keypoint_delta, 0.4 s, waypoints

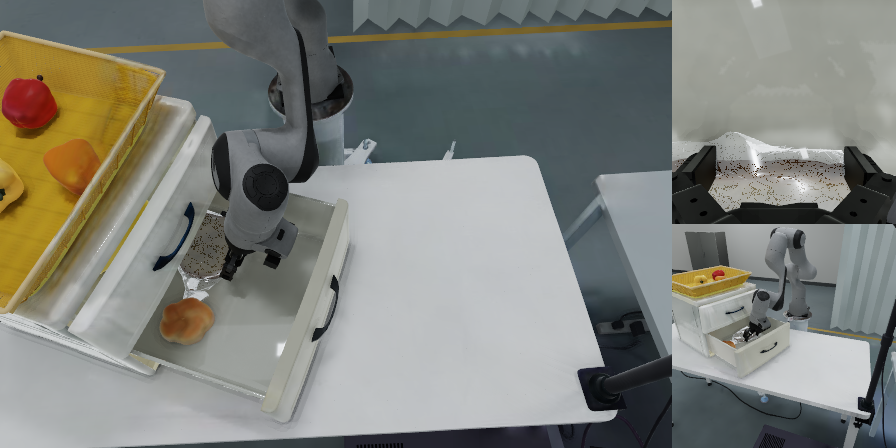R -240 830 410, -36 93 12, -30 0 -95, 85. Camera 862, -3 87 50, 100 3 0

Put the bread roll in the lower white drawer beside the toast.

R502499499503500505500500496
